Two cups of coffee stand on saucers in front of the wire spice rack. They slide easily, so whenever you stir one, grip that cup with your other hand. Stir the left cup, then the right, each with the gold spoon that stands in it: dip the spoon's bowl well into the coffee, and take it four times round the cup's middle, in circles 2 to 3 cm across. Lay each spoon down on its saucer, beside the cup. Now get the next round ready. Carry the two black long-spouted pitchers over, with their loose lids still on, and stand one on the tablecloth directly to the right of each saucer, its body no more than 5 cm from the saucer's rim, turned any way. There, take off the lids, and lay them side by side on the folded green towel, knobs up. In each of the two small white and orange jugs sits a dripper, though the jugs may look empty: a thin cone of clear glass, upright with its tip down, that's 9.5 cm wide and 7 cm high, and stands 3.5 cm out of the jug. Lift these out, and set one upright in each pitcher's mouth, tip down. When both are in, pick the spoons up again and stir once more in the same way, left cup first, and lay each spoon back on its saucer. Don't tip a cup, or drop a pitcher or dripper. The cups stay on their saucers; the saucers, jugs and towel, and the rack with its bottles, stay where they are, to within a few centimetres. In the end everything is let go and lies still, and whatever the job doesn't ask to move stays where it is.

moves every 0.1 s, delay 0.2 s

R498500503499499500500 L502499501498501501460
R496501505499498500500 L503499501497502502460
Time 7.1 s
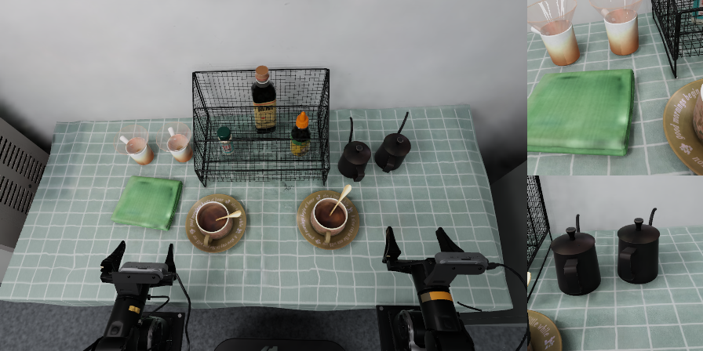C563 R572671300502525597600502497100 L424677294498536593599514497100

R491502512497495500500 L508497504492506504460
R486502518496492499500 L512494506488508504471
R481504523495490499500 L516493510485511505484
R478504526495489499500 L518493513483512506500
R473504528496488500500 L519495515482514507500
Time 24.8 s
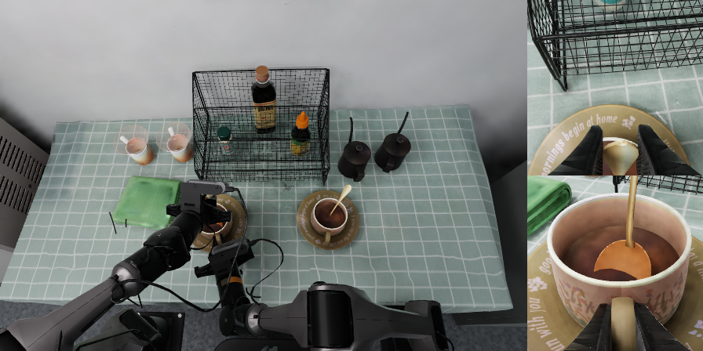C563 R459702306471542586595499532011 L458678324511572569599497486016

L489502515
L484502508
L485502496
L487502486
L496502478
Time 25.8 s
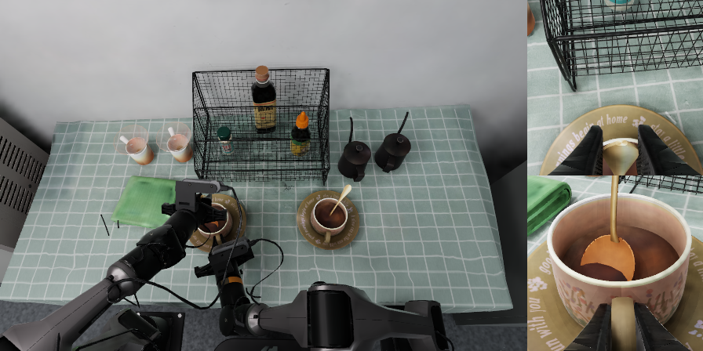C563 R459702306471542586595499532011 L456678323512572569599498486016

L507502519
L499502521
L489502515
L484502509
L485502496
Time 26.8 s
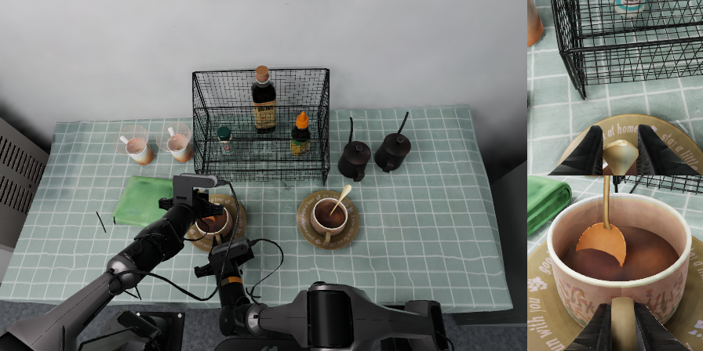C563 R459702306471542586595499532011 L454678324511572569599498486016

L517502502
L515502512
L507502519
L499502521
L489502515
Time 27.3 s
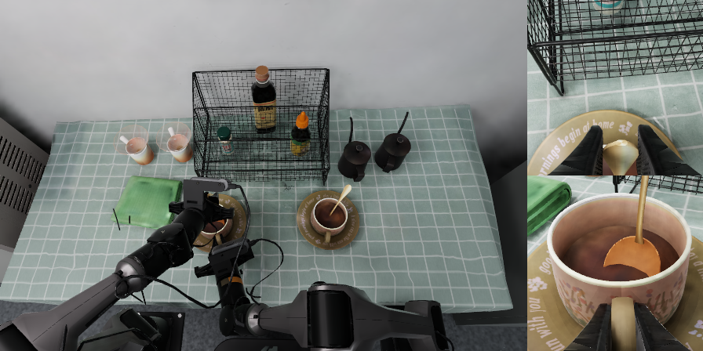C563 R459702306471542586595499532011 L459678326511572569599498487016

L484501509
L485502496
L487501486
L496502478
L503502476
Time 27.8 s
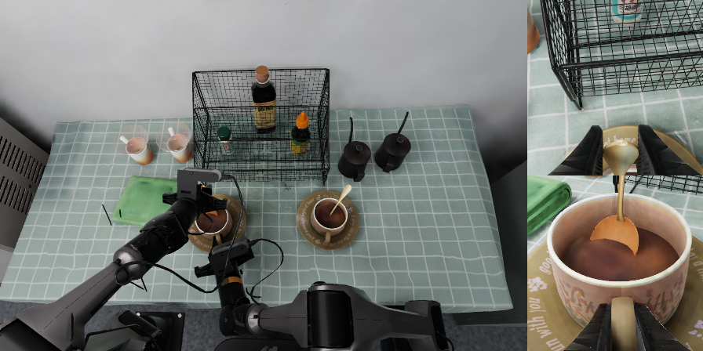C563 R459702306471542586595499532011 L453678328510572569599500486016

L513502482
L517502489
L517502501
L515501512
L507501519
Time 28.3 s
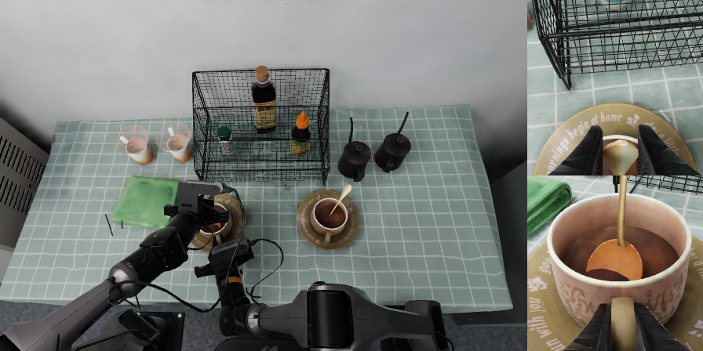C563 R459702306471542586595499532011 L458678323511572569599497486016

L499502521
L490502515
L486502508
L491500497
L497498489
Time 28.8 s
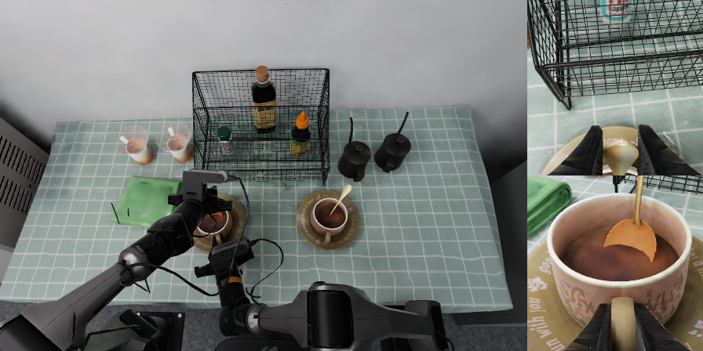C563 R459702306471542586595499532011 L456678330510572569599499487016

L501486488500500498490
L504476490
L503468492
L504463494
L503472495
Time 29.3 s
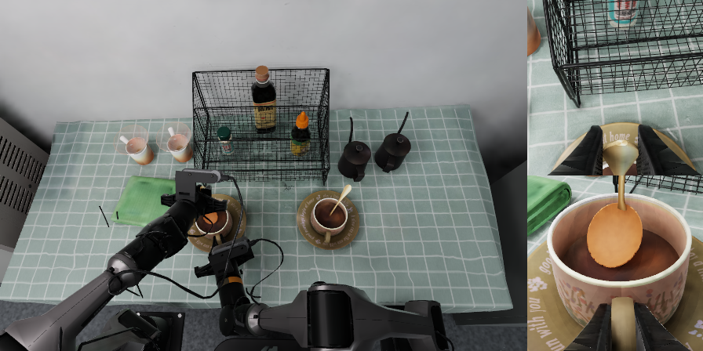C563 R459702306471542586595499532011 L455670327510571569599499487016

L502482495
L502492496
L502497497
L503498498
L503499499
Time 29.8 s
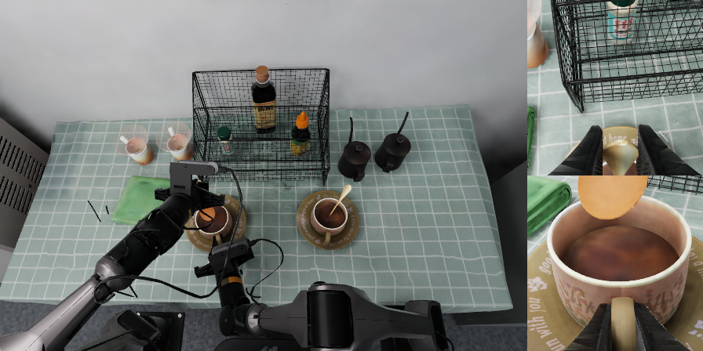C563 R459702306471542586595499532011 L455664326509572569599500487016

L503498499
L503498499
L503498499
L502499499
hold
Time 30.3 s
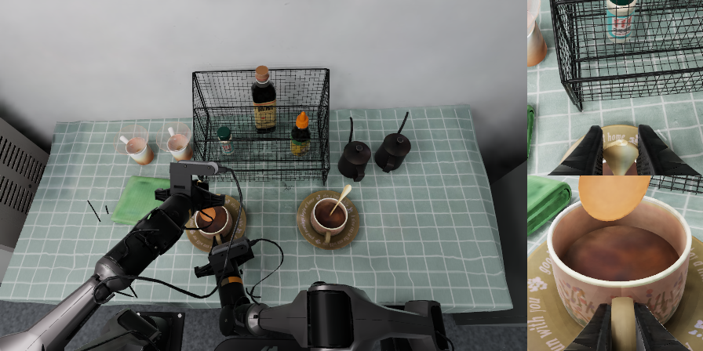C563 R459702306471542586595499532011 L456664326510572568599499487016

hold
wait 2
R500500500500500500526 L501499500500502501490
R500500500500500500526 L502499500500504503490
R501499499501500500519 L505497498502508507490
R501497498 L506495498503511511490
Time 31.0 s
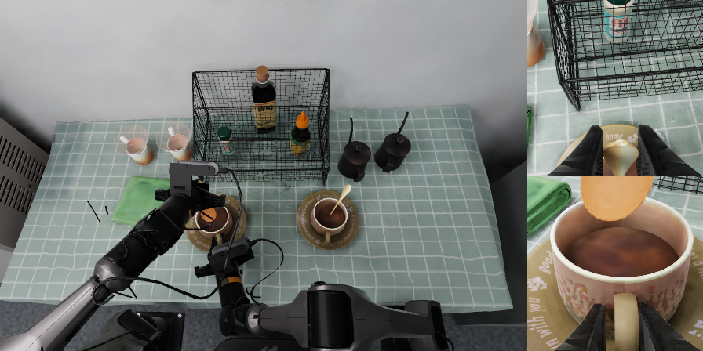C563 R459702306471542586595499532033 L456664326511572568599499485016

R503491492 L508496497503514514490
R506484486 L506496497504516517490
R516477483501501501528 L506499496504517518490
R526474482501502501528 L505501496504517519490
R523480488501502500515 L503501498503511514490
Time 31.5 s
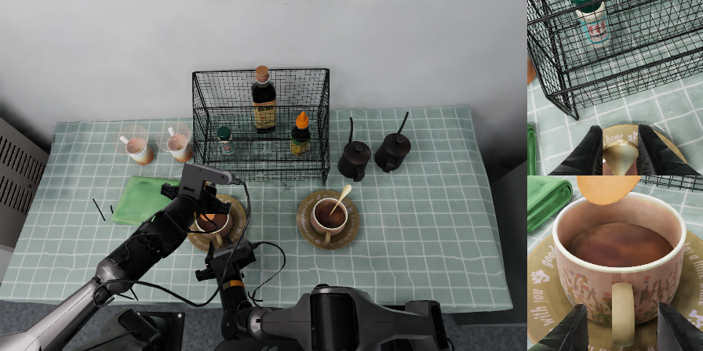C563 R462698301471543585595500533056 L461662324514571569591518463016

R528484494501503501500 L502503499502510513490
R534487497501503501500 L502504499502510512490
R538487494501503501500 L503505498502511513490
R539487495501503501500 L503507498502511514490
R540488496501502501500 L503509498501512515490
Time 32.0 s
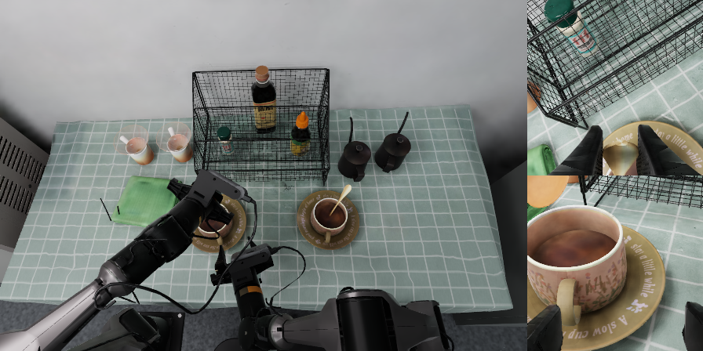C563 R475693300474543586596500528064 L463662323515571569581531451016

R537489495501501501500 L502511498501511515490
R537490496501502502500 L502512497501512516490
R537491497 L503512497501512516490
R532492498501501501500 L501513497501511514490
R534493501501503501500 L501514497501512515490
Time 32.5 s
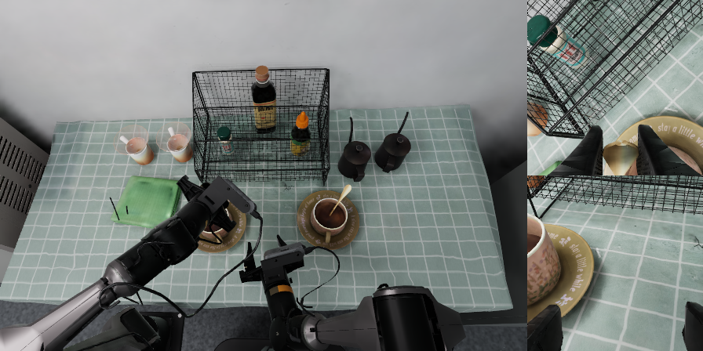C563 R494689300477544587597502524064 L466664321516571568564545438016

R537492503502503501500 L502516496502513516490
R531494502502503501500 L503514497501511514490
R533495503501504501500 L504514497502513515490
R536496503501504501500 L505515497502515517490
R540498503501504500500 L505517496502517519490
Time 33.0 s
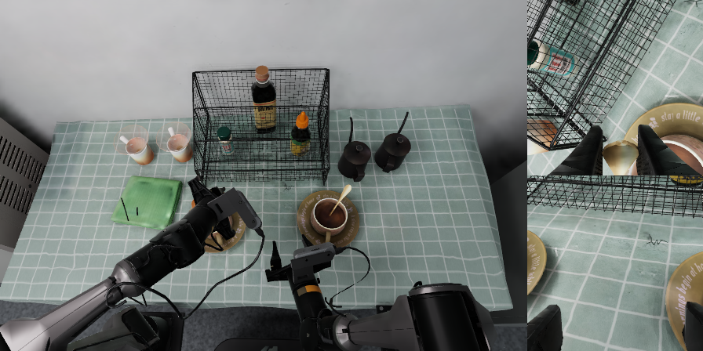C563 R508688300480545587598503521064 L468667320516572567543556429016

R540500502501504500500 L506518495503518519490
R536502502501504501500 L506518495503519519490
R532504501501505501500 L506519495503519519490
R527508500500505501500 L506518495503519519490
R523510500500505500500 L506519494503519519490
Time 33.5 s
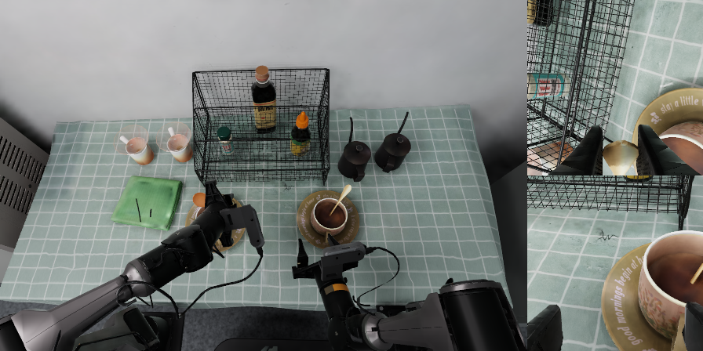C563 R522689301484545588599504516064 L471672318516574566513564425016

R518512499499504500500 L506519494503519519490
R514514498499504499500 L506519494503519519490
R510515497499503499500 L505519494502519519490
R508515497498503499500 L505519494502519519490
R506512498 L504519493503519519490
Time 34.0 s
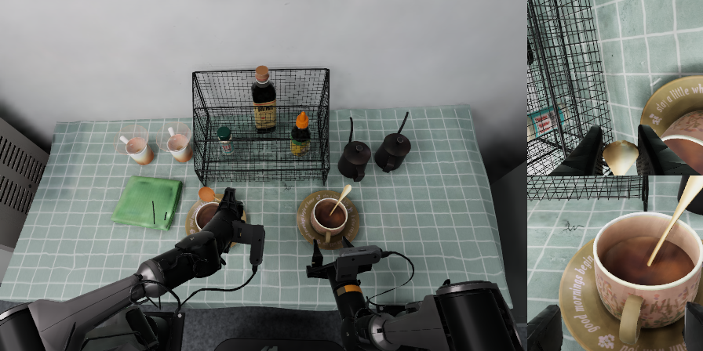C563 R529694300489547588599506509064 L475677315516575564478566428016

R504509498 L503520493503519519490
R503506499 L502520492503519519490
R501504499 L502520492502519519490
R500502500 L501521491502519519490
L500522491502519519490
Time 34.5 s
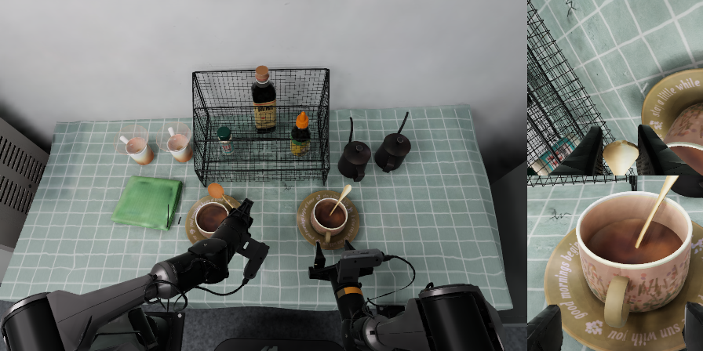C563 R531697300491548587600507506064 L477683312516577562445559440016

L498522490502519519490
L496522490502519520490
L494523488502519520490
L492524487502519520490
L489525485502518520490
